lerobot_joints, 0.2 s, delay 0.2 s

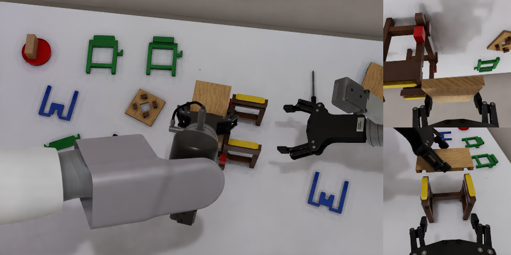R joints 81 41 -109 -59 67 -12 61, 522 -84 119, 4 86 -50, 100 -4 0, 72. L joints -99 30 112 -103 43 -8 -57, 525 60 135, 64 -2 -76, 3 100 0, 66. Camera 188 36 993, 33 5 -94, 16 -99 0
{"right_j1.pos": 81.1, "right_j2.pos": 40.8, "right_j3.pos": -108.6, "right_j4.pos": -59.4, "right_j5.pos": 67.2, "right_j6.pos": -12.1, "right_j7.pos": 60.6, "right_grip.pos": 99, "left_j1.pos": -99.1, "left_j2.pos": 29.5, "left_j3.pos": 111.8, "left_j4.pos": -102.6, "left_j5.pos": 43.2, "left_j6.pos": -7.6, "left_j7.pos": -57.0, "left_grip.pos": 91}

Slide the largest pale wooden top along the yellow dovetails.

{"right_j1.pos": 80.8, "right_j2.pos": 40.4, "right_j3.pos": -108.6, "right_j4.pos": -59.2, "right_j5.pos": 67.2, "right_j6.pos": -12.0, "right_j7.pos": 60.2, "right_grip.pos": 100, "left_j1.pos": -98.8, "left_j2.pos": 29.0, "left_j3.pos": 111.8, "left_j4.pos": -102.0, "left_j5.pos": 42.7, "left_j6.pos": -7.4, "left_j7.pos": -57.1, "left_grip.pos": 34}
